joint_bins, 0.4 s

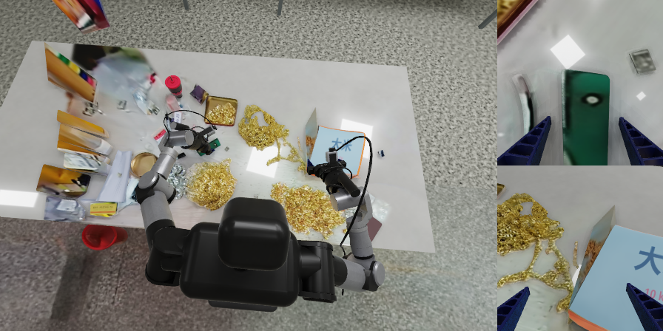R joints 2 -49 -13 -128 -51 59 -85, 438 -317 207, 79 22 -57, 27 -96 0, 103. L joints -56 41 -42 -43 85 55 142, 537 231 19, 31 -38 -87, -78 -62 0, 71. Camera 58 -12 1209, 30 2 -95, 8 -100 1

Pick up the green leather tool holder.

128 128 128 128 128 128 128 255 127 125 128 133 127 126 129 72
